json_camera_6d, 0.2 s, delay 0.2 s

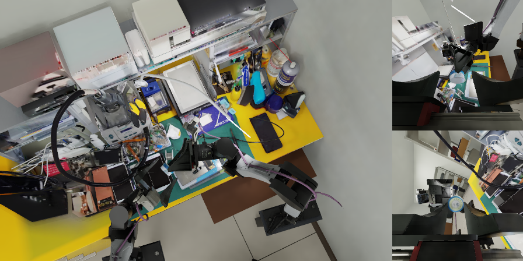R -85 119 1234, -99 9 -14, -15 -8 99, 42. L -101 134 1207, 74 -67 2, 66 73 16, 87. Camera 1463, -1 -27 -96
{"right": {"position": [-0.085, 0.119, 1.234], "rotation": [-0.079, -0.992, -0.097, -0.146, -0.084, 0.986], "gripper": 0.042}, "left": {"position": [-0.101, 0.134, 1.207], "rotation": [0.118, 0.108, -0.987, 0.660, 0.734, 0.160], "gripper": 0.087}}

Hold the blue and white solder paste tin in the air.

{"right": {"position": [-0.080, 0.116, 1.249], "rotation": [-0.054, -0.997, -0.060, -0.114, -0.054, 0.992], "gripper": 0.000}, "left": {"position": [-0.104, 0.134, 1.235], "rotation": [0.139, 0.050, -0.989, 0.687, 0.714, 0.133], "gripper": 0.087}}
